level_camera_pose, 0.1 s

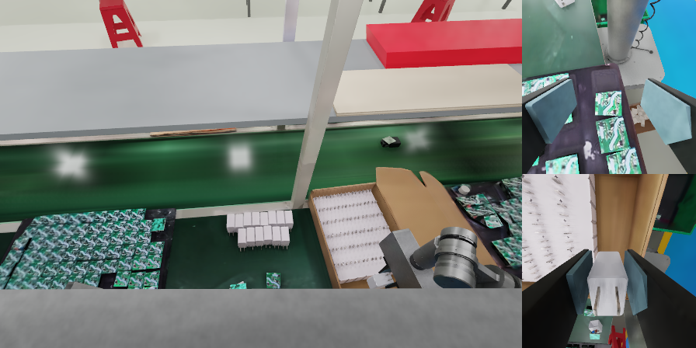R 347 699 165, -1 100 1, 18 1 -98, 29. L -375 762 56, 60 79 -8, -13 0 -99, 67. Base. Camera 851, 1 81 59, 100 -1 0
R587675291499600501518501402029 L406691264560579492487500401067 B500500500

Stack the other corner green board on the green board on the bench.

R586676291499600501518501402018 L406692264560579492487500401067
